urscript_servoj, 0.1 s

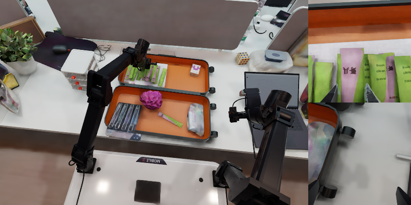R joints -24 59 59 -59 -19 -29, 252 -353 187, 56 10 -83, 17 -99 0, 88. L joints -21 138 127 -42 -9 -12, 586 117 76, 57 -7 -82, -9 -100 2, 25. Camera -139 -3 842, 52 4 -85, 10 -99 2
servoj([-0.4187, 1.0241, 1.0306, -1.0301, -0.3381, -0.4988]) # right
rq_move(0) # right
servoj([-0.3634, 2.4103, 2.2116, -0.7284, -0.1555, -0.2082]) # left
rq_move(181) # left

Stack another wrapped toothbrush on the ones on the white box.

servoj([-0.3634, 2.5569, 2.4494, -0.9191, -0.1451, -0.2004]) # left
rq_move(255) # left
